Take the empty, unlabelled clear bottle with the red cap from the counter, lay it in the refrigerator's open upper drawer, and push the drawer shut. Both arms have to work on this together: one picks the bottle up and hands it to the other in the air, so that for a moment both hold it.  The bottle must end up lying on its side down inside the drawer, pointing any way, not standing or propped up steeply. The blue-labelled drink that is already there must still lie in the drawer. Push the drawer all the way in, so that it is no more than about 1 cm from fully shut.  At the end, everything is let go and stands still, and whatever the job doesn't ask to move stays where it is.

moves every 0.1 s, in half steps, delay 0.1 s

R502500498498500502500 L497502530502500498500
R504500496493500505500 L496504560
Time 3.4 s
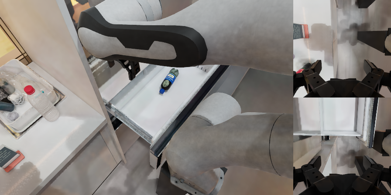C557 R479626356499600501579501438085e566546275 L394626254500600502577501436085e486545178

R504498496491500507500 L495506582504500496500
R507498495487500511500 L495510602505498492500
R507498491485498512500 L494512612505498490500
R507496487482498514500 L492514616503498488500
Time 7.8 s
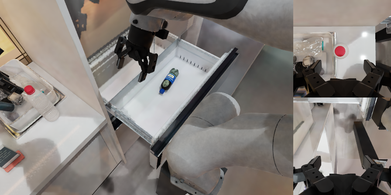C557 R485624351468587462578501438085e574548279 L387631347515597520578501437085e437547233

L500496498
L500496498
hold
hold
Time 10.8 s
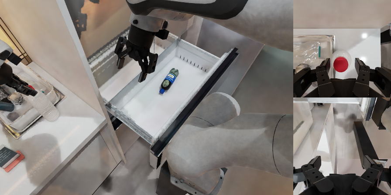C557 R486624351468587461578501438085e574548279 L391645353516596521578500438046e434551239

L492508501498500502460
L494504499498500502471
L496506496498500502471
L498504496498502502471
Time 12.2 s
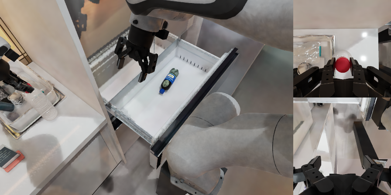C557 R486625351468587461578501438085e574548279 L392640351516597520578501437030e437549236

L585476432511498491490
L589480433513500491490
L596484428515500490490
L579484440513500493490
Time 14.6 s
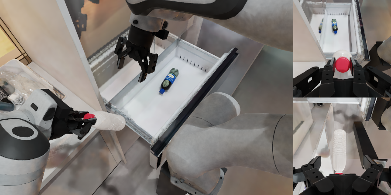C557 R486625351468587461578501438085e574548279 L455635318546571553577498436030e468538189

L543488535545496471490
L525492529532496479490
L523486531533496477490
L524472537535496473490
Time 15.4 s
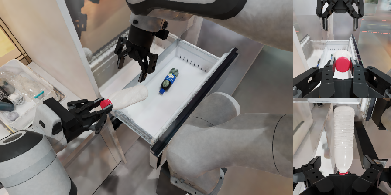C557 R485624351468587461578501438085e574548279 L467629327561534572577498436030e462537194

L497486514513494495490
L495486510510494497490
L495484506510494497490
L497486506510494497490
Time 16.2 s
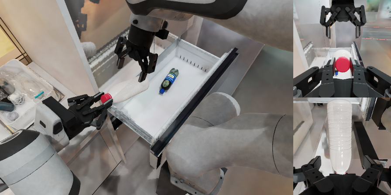C557 R485624351468587462578501438085e574548279 L467627330560526576578501438030e461537196

L501500494
L501500494
L500498496
L500496496
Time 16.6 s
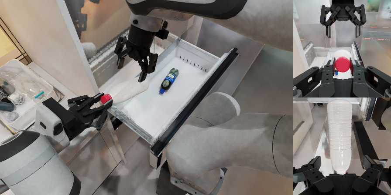C557 R485624351468587462578501438085e574548279 L467627330560526576578501438030e461537196

L500496496
L500496496
L500496496
L500496498
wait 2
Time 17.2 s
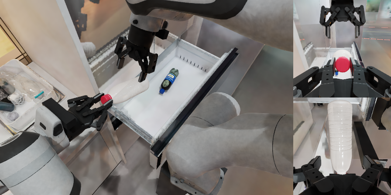C557 R485624351468587462578501438085e573548279 L467627330560526576578501438030e461537196

hold
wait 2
R489524487
R478550476
R473568465
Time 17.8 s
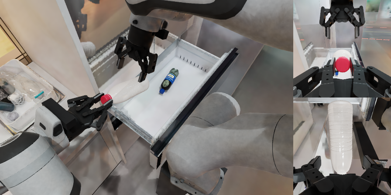C557 R485625351468587462578501438085e573548279 L467626330560526576578501438030e461537195

R469584455
R467590448
R471572455
R479546466
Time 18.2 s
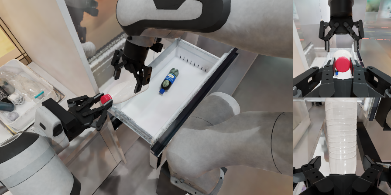C557 R481636347469587462578501437085e572547280 L467626330560526576579501438030e461537195

R488522477
R491506487
R493500489
R493500489
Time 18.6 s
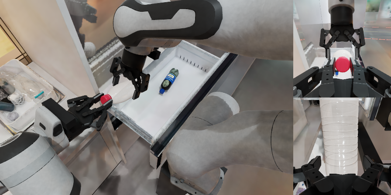C557 R480640345469587462578500437085e571546281 L467627330559526576579501438030e461537195

R493500489
R493502489
R495502489
R499502492500500502460
R501500494500500502460
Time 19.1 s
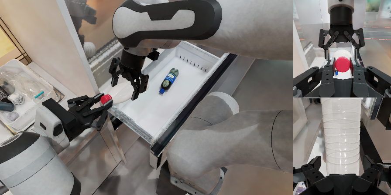C557 R479641344469587461578500438084e571546282 L467627330560526576579501438030e461537195

R502496496500500502460
R502496498500500502460
R502496498500500502460
R502496498500500502460
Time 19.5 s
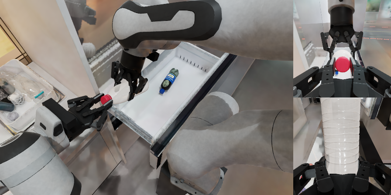C557 R479641344469587461578500438052e571546282 L467627329559527576579501438030e462537195

R502496498500500502460
R502496498500500502460
R500496498
R500498496
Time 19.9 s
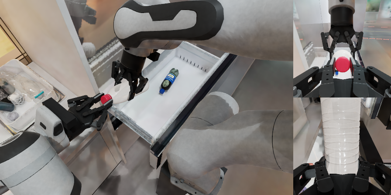C557 R479641344468586461578501437052e572547282 L467627330559527576579501438030e462537195

hold
R500498496
R500498496
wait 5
L500502500500502498523
L500502500500502498523
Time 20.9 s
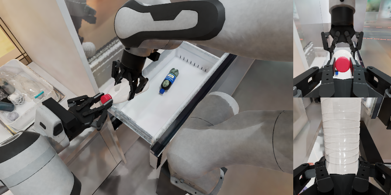C557 R479641344467586461578502437052e573547281 L467626330559526576579501438030e462537195

R500500496 L500502500500502500523
L500502500500502500514
hold
R504502504
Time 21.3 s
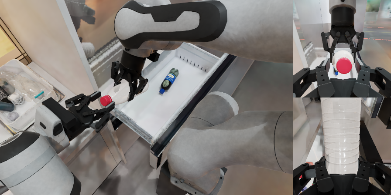C557 R479640343467586461579502438052e573547281 L468626330560526576579501438052e462537195

R503502506
R503502506 L498504500
R503502506 L498504500
R503502506 L498504500
R503502506
R501502506
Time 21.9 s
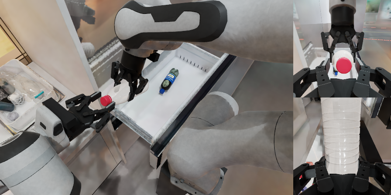C557 R479640343467586461579502438052e573547281 L468627330560526576578500438052e461537196

R514526520505502490490 L486484482500500502533
R525550533510504483490 L471468465500500502533
R527556535510502481490 L470464461500500500531
R532574542513504475490 L469450451502498498518
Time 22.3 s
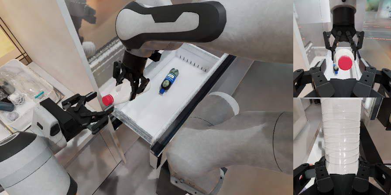C557 R481642344469587462578501437052e572547281 L465626329560527575578500437073e461537195

R533584546515502471490 L472446441502498498506
R535594550517502470490 L473444431
R526578541515502475490 L482454440
R528578541515502475490 L486458440
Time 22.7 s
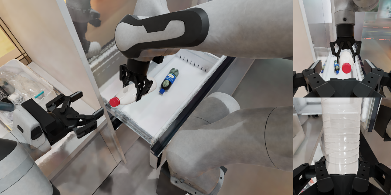C557 R486652350477592468576496435052e566544284 L459620324560527575578500438085e463538188

R530580543517502474490 L488462442
R535588550519502470490 L486462442
R528572539515500475490 L489468451
R528576539515500475490 L498476462
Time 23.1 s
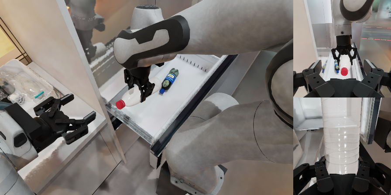C557 R490662355486596474574492433052e559541289 L455615319560527575578500438085e465540181

R530580543515500473490 L507486471
R535588550517500472490 L510492477
R526572539512500477490 L510494481
R526576539512500479490 L510494481
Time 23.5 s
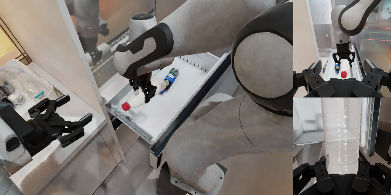C557 R495672360496598479571488431052e550538295 L454614317560526576578500438085e467541177

R528580543512500481490 L508492483
R531586551514500479490 L507492487
R524570541510500483490 L505494490
R524574541508500485490 L500498496
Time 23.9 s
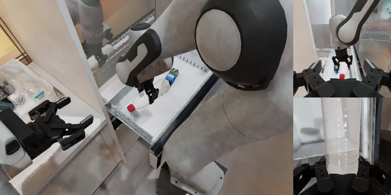C557 R500682364504599484568486428052e541537304 L455613315560526576578500438085e468542175

R521578546507500489490
R524584555507502489490 L498504504
R519570548507500491490 L495504506
R523576551505500492490 L495504506
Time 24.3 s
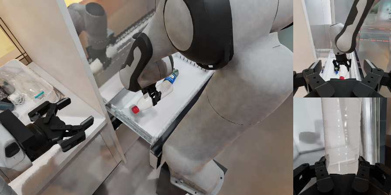C557 R504691368507599485565484426052e532539313 L456612314560525576578500438085e468542173

R523580553505500494490 L495504506
R526588557502502496490 L495504506
R519574546 L495504506
R519582546 L497504506
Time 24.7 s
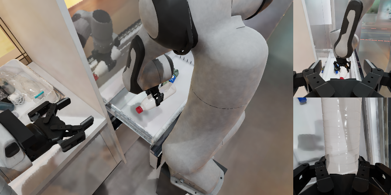C557 R508701373509599486562483424052e523542324 L456612314560525576579500438085e468542173

R514588544502500500490 L497504506
R511596545 L497504506
R506582537 L499502506
R506588535502498500490 L499502506
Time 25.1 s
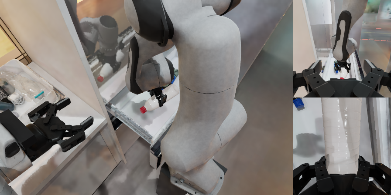C557 R513711378509599486560483422052e517549336 L456613314560526576579500438085e468542173

R502594534 L499500506
R502602534502498500490
R499586530
R497592528
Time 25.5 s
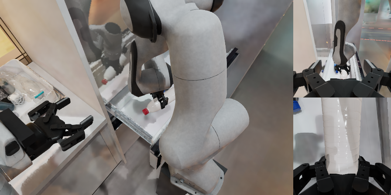C557 R516722381510598485558482421052e514557347 L455613315560526576579500438085e468542174

R495598528502498502490
R493606525
R492590523
R492592519
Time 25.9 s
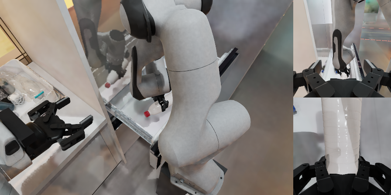C557 R517733383510598485557481420052e512567356 L455613315560526576579500438085e468542174

R488588517504496502490
R484584516504496502490
R482578514504496504490
R482570514504496504490
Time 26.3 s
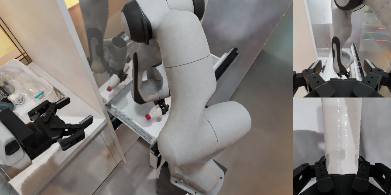C557 R518743383511598484557481420052e511577363 L455613315560526576579500438085e468542174

R484552514506496505490
R484544514506496505490
R485538512506494505490
R483536512504494504490
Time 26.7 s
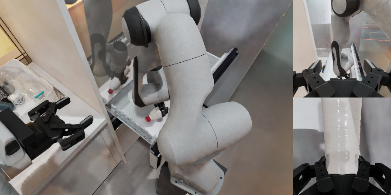C557 R518750384511598484557481420052e510583367 L455613315560526576579500438085e468542174

R483536510504494502490
R483536510504496502490
R483538510504496502490
R483536510504496504490
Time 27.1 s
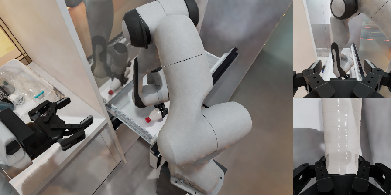C557 R518752384511598484557481420052e510586368 L455613315560526576579500438085e468542175

R483532510506496505490
R483526510506496505490
R483520508506496505490
R483518508504496502490
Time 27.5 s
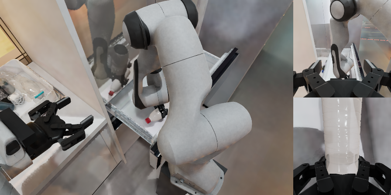C557 R518755384511598484557481420052e510588369 L455613315560526576578500438085e468542175

R483516510504496502490
R483516510504496502490
R485514508504496502490
R492512503
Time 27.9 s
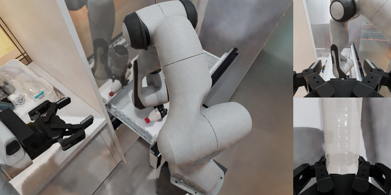C557 R517755385510598485557482420052e510589369 L455613315560526576578500438085e468542175

R496508500
R498506500
R498504500
R498504500
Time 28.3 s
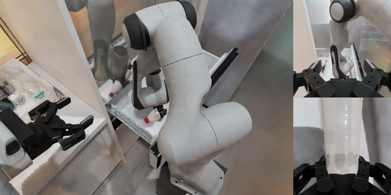C557 R516756385509599486558483420052e509589370 L455613315560526576578500438085e468542175

R498504500500498500523
R498504500500498500523
R498504500500500500523
R500504500500500500516
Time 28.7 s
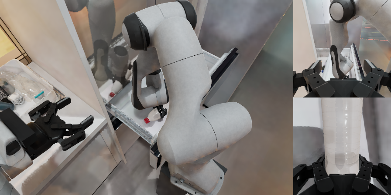C557 R516757385509599486559483421065e509590370 L455613315560526576578500438085e468542175

hold
R502494500
R502490502
R502490502
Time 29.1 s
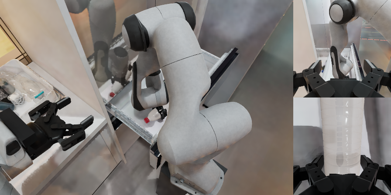C557 R516758385509599486559484421075e509590370 L455613315560526576579500438085e468542175

R502490500
R502490500
R502490500
R502490500
R499456506
R495420510
R500380516500504502500
R508348519498508504500
R531340529499518510500
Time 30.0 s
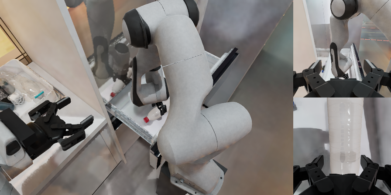C557 R515750389508599488558486420075e511583367 L455613315560526576579500438085e468542174

R550342537498526516500
R570352545500532520500
R577364548500534524500
R575372550501534526500
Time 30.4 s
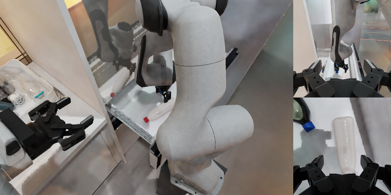C557 R521727399500599490548491413075e523565358 L455613315560526576579500438085e468542174

R569376549501534526500
R565378547501534526460
R563378547503534526460
R576388538503536528460
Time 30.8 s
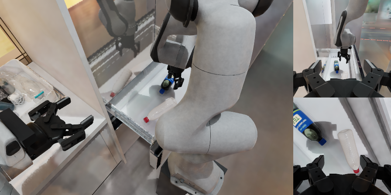C557 R534709408485599494530498405065e538554348 L455613315560526576579500438085e468542174

R592396526503538530460
R596424502503534526460
R592448485504528523469
R585468473502526520483
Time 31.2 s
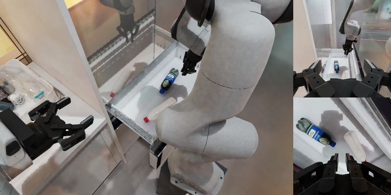C557 R549694413471596502510505401009e545547338 L455613315560526576579500438085e468542174

R555484472498516516500
R554492463499514514500
R557496458501516514500
R567496451500518516499
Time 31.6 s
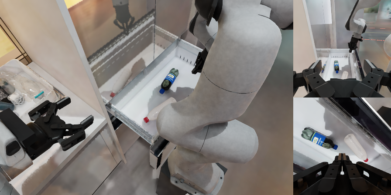C557 R560691410465593507498507400001e550546334 L455613315560526576579500438085e468542174

R557496454501514512499
R561494450501514512499
R562494448501516514499
R566494445500518516499
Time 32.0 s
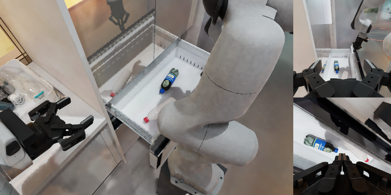C557 R571691405460591512489508401001e553546333 L455613315560526576579500438085e468542174

R551496451501514512499
R555496451503514514499
R557498452503516514499
R566500449502518516499
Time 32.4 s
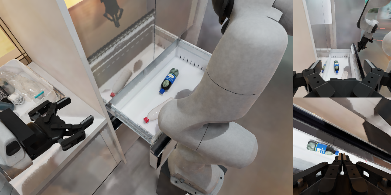C557 R581691398456588516479508402001e557546331 L455613315560526576579500438085e468542174

R555502457503514514499
R556520462502516516499
R558536468502520518499
R564554466502524520499
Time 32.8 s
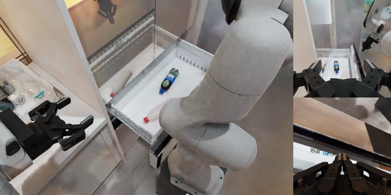C557 R590691391453585523469509405001e561547329 L455613315560526576579500438085e468542174

R553582475502524522499
R540602482502524522499
R527618491502522522499
R514598497498514518499
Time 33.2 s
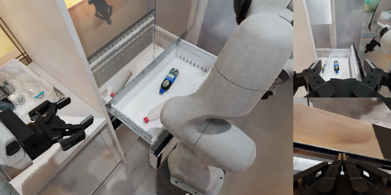C557 R597698387450580533455508411001e569551332 L455613315560526576579500438085e468542174

R503598506498512516499
R497596514500514516499
R492602517504516517499
R495586512503512514499
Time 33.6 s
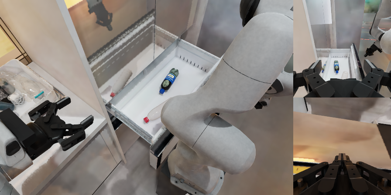C557 R598711387448577537447505415001e577560339 L455613315560526576579500438085e468542174

R495592510503512514499
R493598513503514514499
R492592517503514514499
R482580520503510512499
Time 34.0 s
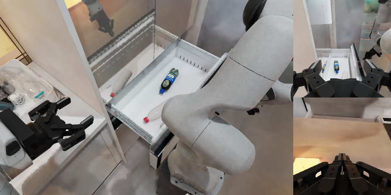C557 R596722388447574542440503420001e583568344 L455613315560526576579500438085e468542174

R475566526503506510499
R469544531501504506499
R464530534
R464520534
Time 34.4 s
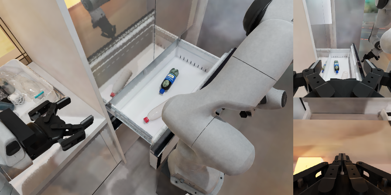C557 R592730392446571545437501422001e586575348 L455613315560526576579500438085e468542174

R462518532
R461518530
R459520528
R442518538
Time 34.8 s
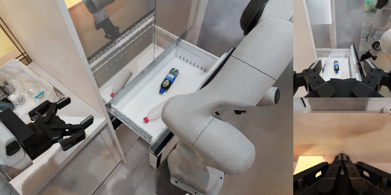C557 R587730397446570546437502423001e585575349 L455613315560526576579500438085e468542174

R426518551
R436518540
R429518545
R427518547
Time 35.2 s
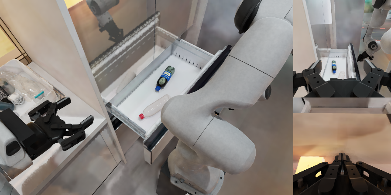C557 R580730404446570546437502423001e582575352 L455613315560526576579500438085e468542174

R424518552
R440518538
R435520542
R433520547
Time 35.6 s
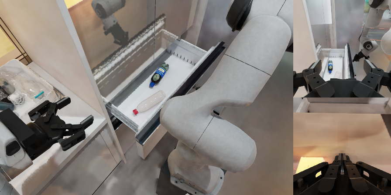C557 R570729411446570546437503422001e577575355 L455613315560526576579500438085e468542174

R428522555
R443522544
R437522550
R432522553
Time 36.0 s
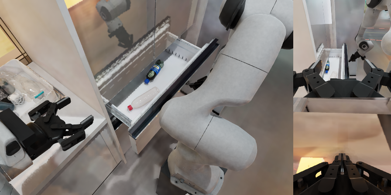C557 R562729417446570546437503422001e573576358 L455613315560526576579500438085e468542174

R426524559
R441524546
R436524552
R432524555
